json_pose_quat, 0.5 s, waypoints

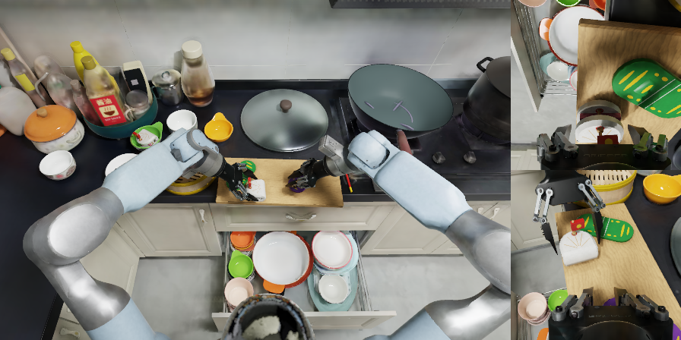R 540 -92 68, 21 58 -79, 96 -29 4, 30. L 525 13 43, 3 -65 -76, 100 4 0, 81. Camera 2 18 891, 58 0 -82, 0 -100 0
{"right": {"position": [0.540, -0.092, 0.068], "rotation": [0.180, -0.755, -0.569, -0.272], "gripper": 0.030}, "left": {"position": [0.525, 0.013, 0.043], "rotation": [0.250, 0.650, 0.678, -0.236], "gripper": 0.081}}

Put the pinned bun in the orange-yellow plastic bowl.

{"right": {"position": [0.546, -0.159, 0.060], "rotation": [0.132, -0.835, -0.417, -0.332], "gripper": 0.028}, "left": {"position": [0.524, 0.006, 0.028], "rotation": [0.248, 0.651, 0.678, -0.236], "gripper": 0.040}}
